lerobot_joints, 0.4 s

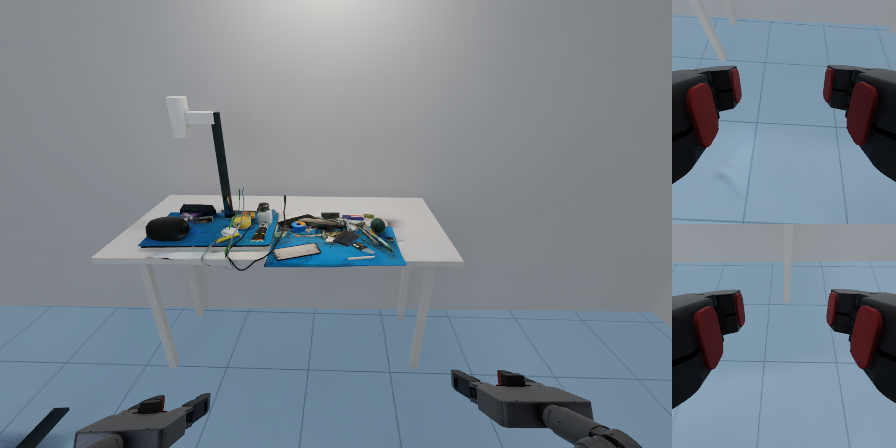R joints 105 -89 70 91 -13 -58 -156, 716 -408 -144, 77 -1 -64, -1 -100 0, 106. L joints -82 -91 107 -96 22 43 -27, 710 413 -240, 75 0 -66, 0 -100 0, 106. Torso joints 435. Base. Camera 128 0 612, 90 -1 -45, -1 -100 2
{"right_j1.pos": 105.4, "right_j2.pos": -89.3, "right_j3.pos": 70.5, "right_j4.pos": 91.0, "right_j5.pos": -12.5, "right_j6.pos": -58.4, "right_j7.pos": -156.5, "right_grip.pos": 100, "left_j1.pos": -82.0, "left_j2.pos": -91.3, "left_j3.pos": 106.5, "left_j4.pos": -96.2, "left_j5.pos": 21.8, "left_j6.pos": 43.2, "left_j7.pos": -27.2, "left_grip.pos": 100, "t1.pos": 435.0, "forward.pos": 0.0, "left.pos": 0.0, "turn_left.pos": 0.0}

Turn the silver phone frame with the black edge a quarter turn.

{"right_j1.pos": 101.7, "right_j2.pos": -72.7, "right_j3.pos": 68.5, "right_j4.pos": 96.0, "right_j5.pos": 8.6, "right_j6.pos": -47.8, "right_j7.pos": -163.2, "right_grip.pos": 100, "left_j1.pos": -82.0, "left_j2.pos": -91.3, "left_j3.pos": 106.5, "left_j4.pos": -96.2, "left_j5.pos": 21.8, "left_j6.pos": 43.2, "left_j7.pos": -27.1, "left_grip.pos": 100, "t1.pos": 435.0, "forward.pos": 0.0, "left.pos": 0.0, "turn_left.pos": 0.1}
